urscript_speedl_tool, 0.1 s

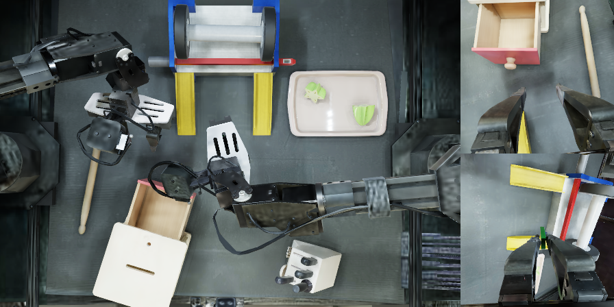R -5 698 55, -18 83 52, -18 -55 82, 5. L -166 733 38, -3 77 -63, -98 10 17, 41. Camera 854, 1 100 3, 100 -1 0

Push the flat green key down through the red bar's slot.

speedl(in_tool([0.000, 0.000, 0.000, 0.00, 0.00, 0.00]), a=5) # right
rq_move(255) # right
speedl(in_tool([-0.038, 0.005, 0.050, -0.19, 0.05, 0.03]), a=5) # left
rq_move(78) # left
